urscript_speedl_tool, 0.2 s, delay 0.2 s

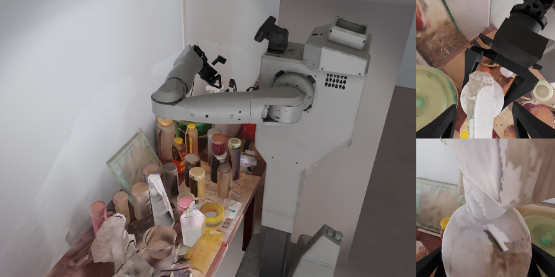R 48 1022 1809, -97 23 5, 5 0 100, 71. L 39 920 1802, 50 83 25, 45 0 -89, 56. Camera 1373, 0 56 83, 100 0 0

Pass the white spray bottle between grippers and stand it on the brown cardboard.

speedl(in_tool([-0.081, 0.109, -0.037, -0.33, 0.01, 0.05]), a=5) # right
rq_move(96) # right
speedl(in_tool([0.031, 0.000, -0.079, 0.00, 0.00, 0.00]), a=5) # left
rq_move(97) # left
